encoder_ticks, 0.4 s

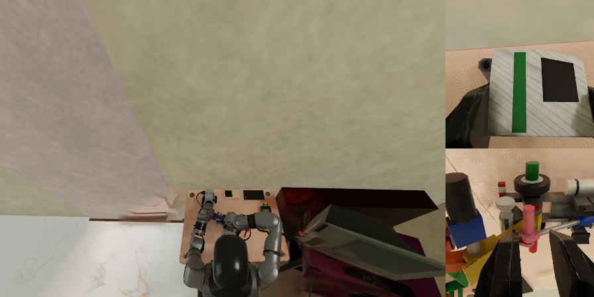R joints -103 -34 93 -18 3 27 70, 243 -16 120, 12 -7 -99, 40 92 -2, 21. L joints -48 15 -7 25 -25 46 18, 443 118 54, 80 -3 -61, -4 -100 0, 61. Camera -55 50 1145, 64 0 -77, 2 -100 2
872,1656,3111,1846,2080,2350,2843,21,1505,2216,1967,2336,1761,2574,2249,61

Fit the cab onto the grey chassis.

872,1656,3111,1846,2080,2350,2843,22,1508,2242,1992,2229,1729,2675,2263,20
